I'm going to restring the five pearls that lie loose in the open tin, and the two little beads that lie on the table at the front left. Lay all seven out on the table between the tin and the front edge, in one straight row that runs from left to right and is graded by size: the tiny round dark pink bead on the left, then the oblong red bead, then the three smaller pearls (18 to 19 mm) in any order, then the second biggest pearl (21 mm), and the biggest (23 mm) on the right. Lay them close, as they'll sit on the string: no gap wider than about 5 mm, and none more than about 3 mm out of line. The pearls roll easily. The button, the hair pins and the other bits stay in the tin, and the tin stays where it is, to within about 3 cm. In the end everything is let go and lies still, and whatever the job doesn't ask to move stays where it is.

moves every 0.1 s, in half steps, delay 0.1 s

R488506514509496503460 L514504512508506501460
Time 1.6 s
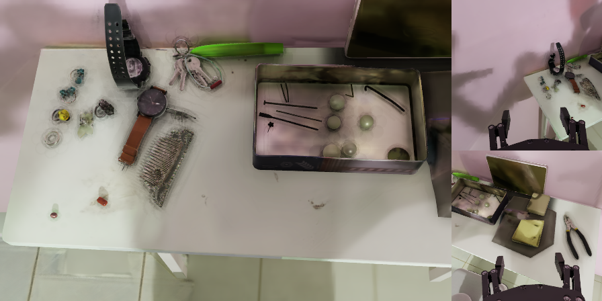C568 R601617280469558575593502537071e601626168 L391619285539530587591500459071e397633164

R476512528519492505460 L528510526516510502460
R456520543530484510470 L547520544526518500462
R445522555538480512489e473546498 L563524555534526499481
R436526562541478514500e478540501 L570528560534532497492
R436534560537478515500 L570528560532534495500
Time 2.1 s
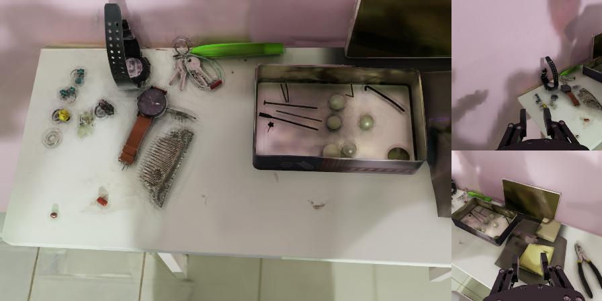C568 R591621290457538582588497548030e598635170 L401623295552511585584511447024e395639170

R427532566536474513500 L567530557528538498500
R425532568536472513500 L567532555526540498500
R420532571531470507500 L564534551520542501500
R420534573529470504500 L562536547515544504500
R416534571521468495500 L557534540511544508500
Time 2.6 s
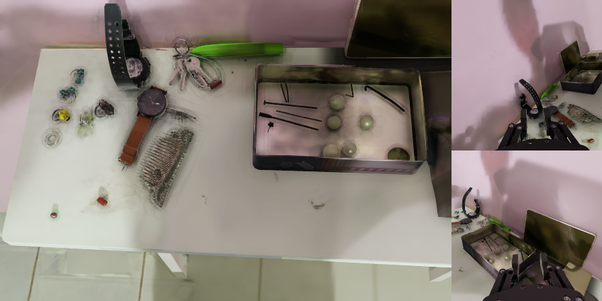C568 R575629305437510577577488563030e599642177 L417630307576494565564524428023e384643188

R416538571514468488500 L552536535508544513500
R419534565507468477500 L545536528505542519500e448432615
R424534560499470468500 L538536523502540524500e464440613
R439526550494474460500 L528538514498538531500
R453522539490478457500 L526532512499534533500
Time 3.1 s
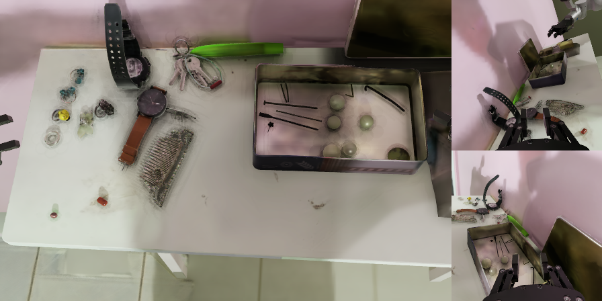C568 R552642322419516556551473582030e615634205 L430642314596505527524535409023e371631217

R466516531488484457500 L522522509499528535500e485424573
R476508528488488457500 L512526500498526541500
R477496524488490459500 L505528495499522545500
R475488524488490461500 L503534491499522551500e496414543
R477490520486492462500 L498530488500520555500e499426533
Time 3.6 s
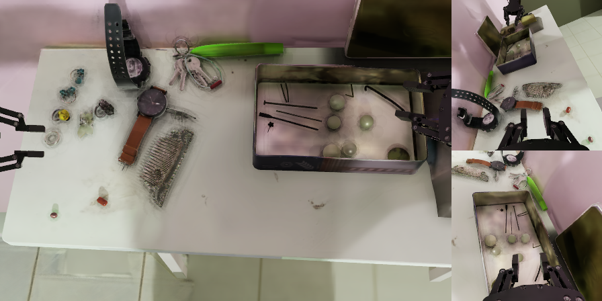C568 R545651327427556539529473592030e618625225 L435650314594534505493534406023e369617233

R478492517486492464500 L496528486500518557500e502438524
R480494515486492464500 L496520486504514552500
R482496513484494462500 L502518486503512546500
R483496511484496460500e482424580 L501520482503510544500
R487496510484496460500e486382571 L499522482503510546500
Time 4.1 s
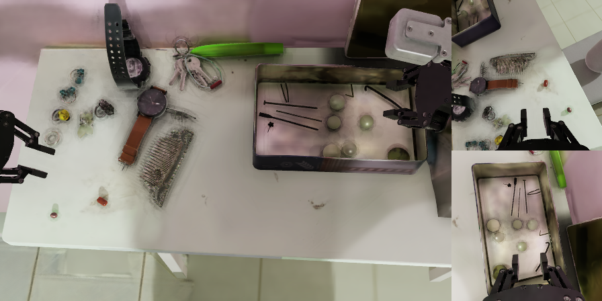C568 R541655329450584523515482597030e611623247 L434658310569572495468524408023e370605238

R502492512485496456500 L499520480505510546500
R504488514487496455500 L499520480505508546500
R502488512487498455500 L497520478505506546500
R501492510487498455500 L495520479507506545500
R499492508490498463500 L495518479507506547500
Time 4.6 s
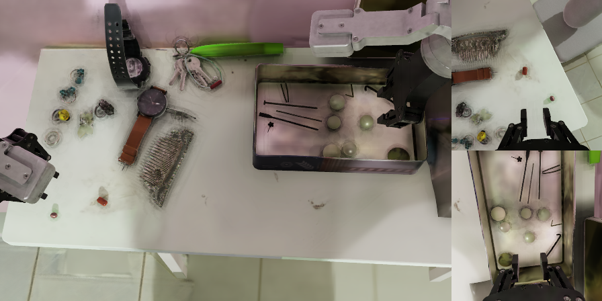C568 R541659329484599505508496600030e603595262 L432665305533594495456511411023e371598241

R501490508494498473500 L494518477507506547500
R501494506496498486500 L495514481506506538500
R501494506e478464501 L496512484504504528500
Re490476498 L497506492502502514500
R503494504 L499502496
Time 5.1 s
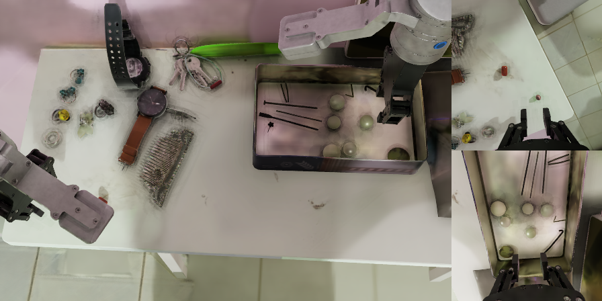C568 R541658329499600499507501600030e592581268 L430668301502600499452500412023e375589246

hold
hold
hold
hold
L503504495
L505510491
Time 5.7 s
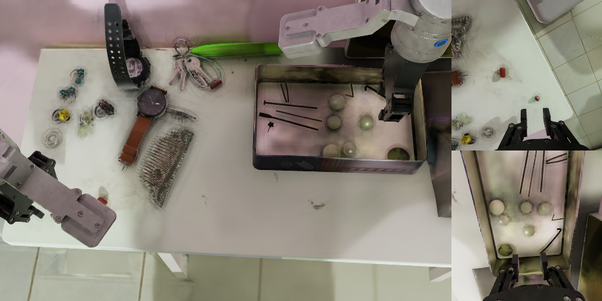C568 R541658330500600500507500600030e591579268 L430669301500600499451499413023e375589247

L506516489
L506520487e506482499
L504518489e506476501
L499512496
L500510500
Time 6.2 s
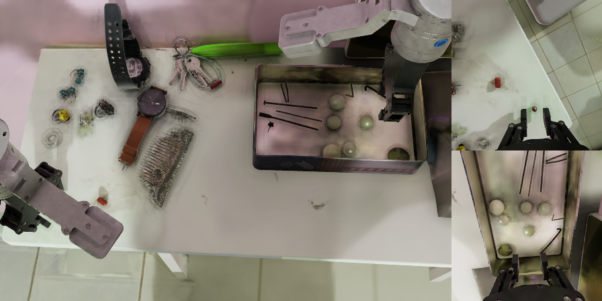C568 R541658330500600500507500600030e591579268 L431672299500600499451499413023e376587247

L502510500
L502508498
L500506498
hold
Le504490501
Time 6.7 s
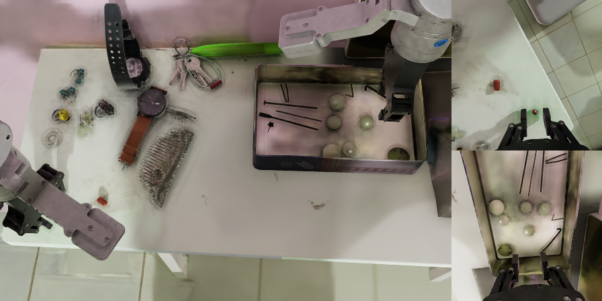C568 R541658330500600500507500600030e591579268 L432674299500600499451499413023e376586247

Le504490501
hold
hold
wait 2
L500502500
L500504500
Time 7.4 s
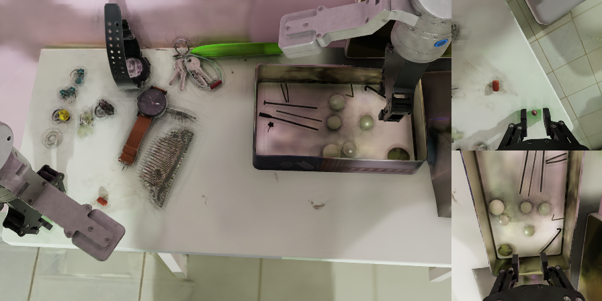C568 R541658330500600500507500600030e591579268 L431674298500600499451499413023e376585247

L500508500
L500508500
L500510500
L500510500
L498510500
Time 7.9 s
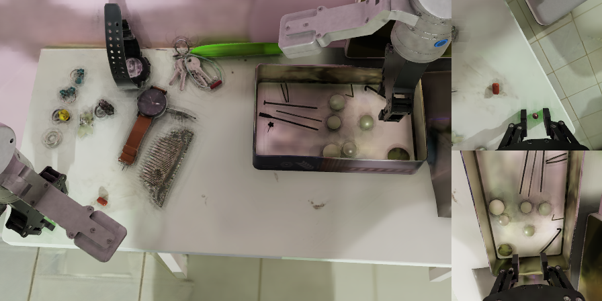C568 R541658330500600500507500600030e591579268 L432676298501600499451500413023e377586248

L498508500
L500500500
hold
L500498500
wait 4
L500500500502500500494
L500500500502500500494
L498500500502500500489
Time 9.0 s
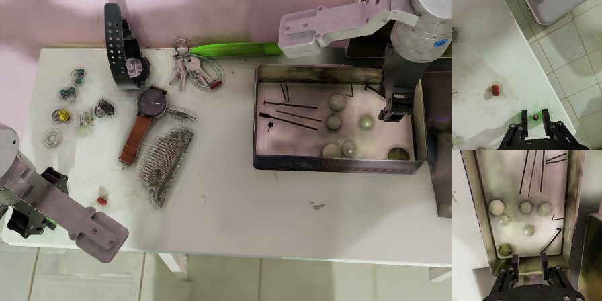C568 R541658330500600500507500600030e591579268 L432676298500600499451500413019e377585248

L498500502500500500490
L500500500500500500492
L500502500500500500495
L500502498500500500495
L500500498500500500495
